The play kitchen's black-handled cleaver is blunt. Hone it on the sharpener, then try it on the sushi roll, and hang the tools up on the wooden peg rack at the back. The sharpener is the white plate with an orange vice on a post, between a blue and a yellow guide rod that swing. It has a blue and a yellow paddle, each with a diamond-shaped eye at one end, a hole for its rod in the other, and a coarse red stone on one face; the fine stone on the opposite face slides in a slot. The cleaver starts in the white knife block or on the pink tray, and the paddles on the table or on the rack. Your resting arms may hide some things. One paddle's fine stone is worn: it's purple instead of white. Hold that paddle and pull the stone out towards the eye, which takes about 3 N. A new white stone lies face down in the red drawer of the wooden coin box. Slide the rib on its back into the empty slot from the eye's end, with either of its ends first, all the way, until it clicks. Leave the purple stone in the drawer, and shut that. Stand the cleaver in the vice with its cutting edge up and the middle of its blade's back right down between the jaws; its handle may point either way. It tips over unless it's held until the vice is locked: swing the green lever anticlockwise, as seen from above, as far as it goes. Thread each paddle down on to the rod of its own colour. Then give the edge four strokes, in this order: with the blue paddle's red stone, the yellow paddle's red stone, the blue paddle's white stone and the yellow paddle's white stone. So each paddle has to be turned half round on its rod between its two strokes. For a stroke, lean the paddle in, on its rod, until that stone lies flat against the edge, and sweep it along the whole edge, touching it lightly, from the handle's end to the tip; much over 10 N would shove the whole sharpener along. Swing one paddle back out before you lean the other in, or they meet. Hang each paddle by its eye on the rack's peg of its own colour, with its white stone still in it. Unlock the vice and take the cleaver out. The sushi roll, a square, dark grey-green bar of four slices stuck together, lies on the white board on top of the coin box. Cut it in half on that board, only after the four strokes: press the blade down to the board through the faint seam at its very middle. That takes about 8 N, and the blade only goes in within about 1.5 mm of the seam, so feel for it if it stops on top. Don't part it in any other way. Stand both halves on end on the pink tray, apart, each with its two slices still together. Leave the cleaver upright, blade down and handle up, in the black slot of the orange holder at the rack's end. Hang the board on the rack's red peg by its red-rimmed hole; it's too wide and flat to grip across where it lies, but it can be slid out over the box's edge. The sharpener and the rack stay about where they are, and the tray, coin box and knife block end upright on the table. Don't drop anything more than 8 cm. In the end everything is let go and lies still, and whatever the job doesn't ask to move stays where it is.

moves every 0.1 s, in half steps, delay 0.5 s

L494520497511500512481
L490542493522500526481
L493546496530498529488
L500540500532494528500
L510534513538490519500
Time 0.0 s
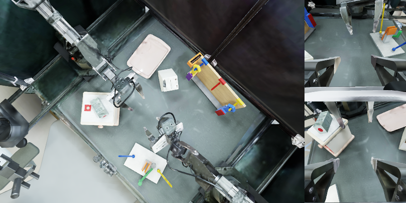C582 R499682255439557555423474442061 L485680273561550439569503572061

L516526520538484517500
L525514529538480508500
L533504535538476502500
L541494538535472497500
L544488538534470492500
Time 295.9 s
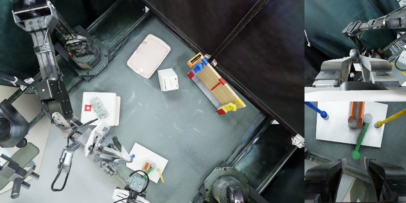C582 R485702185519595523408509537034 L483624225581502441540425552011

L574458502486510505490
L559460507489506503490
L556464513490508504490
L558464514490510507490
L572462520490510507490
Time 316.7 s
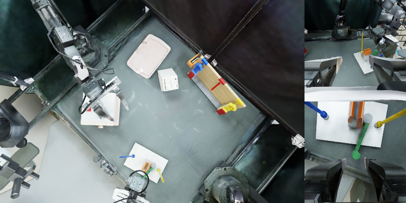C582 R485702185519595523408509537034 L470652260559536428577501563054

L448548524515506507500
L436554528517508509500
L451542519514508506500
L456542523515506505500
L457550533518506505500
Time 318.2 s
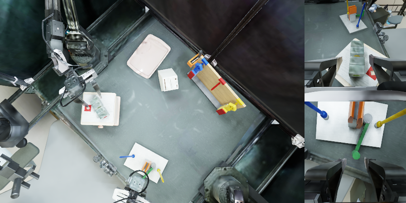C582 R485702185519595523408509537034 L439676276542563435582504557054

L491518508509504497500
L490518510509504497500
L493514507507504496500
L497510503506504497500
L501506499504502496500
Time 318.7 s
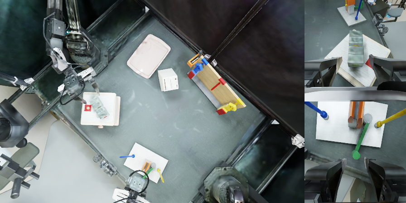C582 R485702185519595523408509537034 L436679279539567437583504556054

L501508499504502496500
L503506497504502496500
L503506497504502496500
L501506499
hold
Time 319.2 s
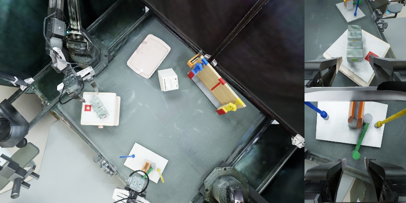C582 R485702185519595523408509537034 L434681280538568438584503554054

hold
hold
hold
hold
L506510492
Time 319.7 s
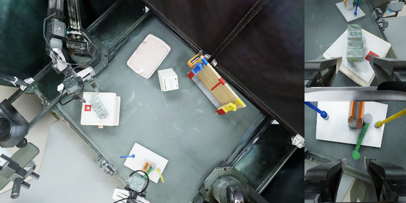C582 R485702185519595523408509537034 L434681280538569438584501554054

L510518485
L512514486
L514516489
L513514488
L512514489
L510508493
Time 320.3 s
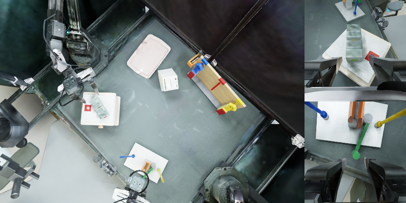C582 R485702185519595523408509537034 L434682279538569438585500553054

L509508495
L510508493
L512510492
L512510492
L509506495
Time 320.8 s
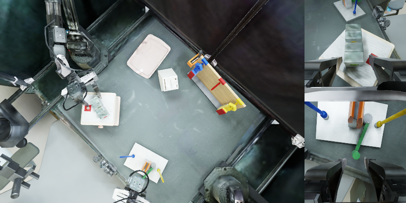C582 R485702185519595523408509537034 L436686276538569439585500553054

L507502499
L506500500
L506498500
L507498502
L506498500
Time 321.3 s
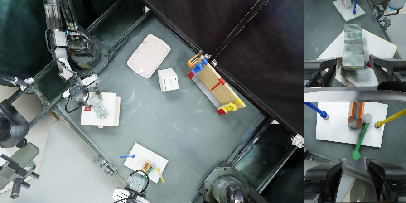C582 R485702185519595523408509537034 L437688274538569439585500552054

L503498500
hold
L501498501500500500495
L500500500500500500495
L500498500499502499490
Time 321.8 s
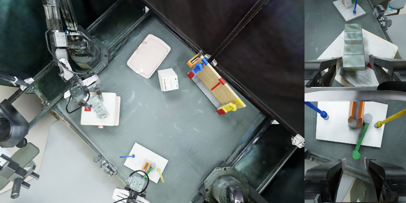C582 R485702185519595523408509537034 L438688274538569439585500553054

L500498500499502499490
L500498500500502500490
L500500500501500499490
L500500500500500500490
L499500499500500500490
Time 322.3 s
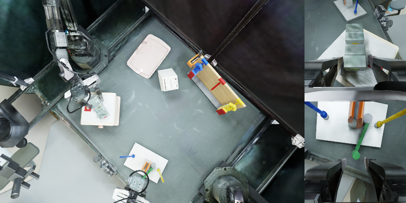C582 R485702185519595523408509537034 L438688274538569439585500553047

L499500499500500500495
L499500499500500500495
L499500499500500500495
L499500499500500500505
hold
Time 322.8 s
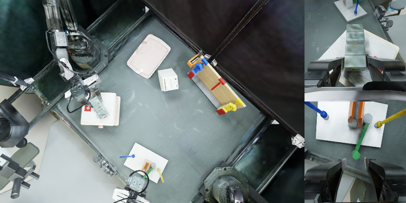C582 R485702185519595523408509537034 L438688275539569439585500553037

hold
L497470500
L499442501
L507428521508504503500
L512434544518508508500
